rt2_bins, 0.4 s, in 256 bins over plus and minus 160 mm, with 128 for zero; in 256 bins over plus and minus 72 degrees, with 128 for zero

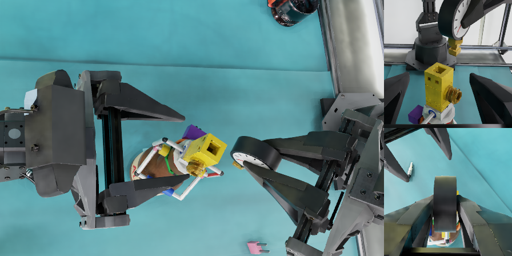R -63 -35 312, 48 65 -59, 82 -56 6, 17. L -43 38 272, -1 -100 1, -100 1 1, 57. Camera -114 199 696, 19 -38 -90, -9 -92 37

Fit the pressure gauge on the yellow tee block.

0 135 136 121 128 128 127 255 128 128 128 128 128 128 41
